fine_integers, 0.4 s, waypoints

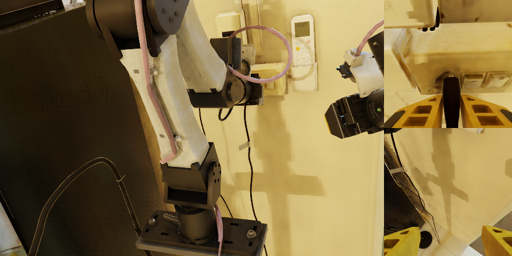R 221 -20 1372, 69 49 -53, 58 -82 0, 54. L 370 196 1374, 93 -2 -36, -2 -100 1, 15. Camera -403 -8 1687, 81 39 -44, 34 -92 -18
22147,-2044,137194,-23921,-7618,-13325,5369,36955,19581,137449,25804,-137,17662,1523

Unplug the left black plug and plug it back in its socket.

22207,-2053,137258,-23956,-7597,-13378,5426,38788,19683,140470,24923,-85,18921,0
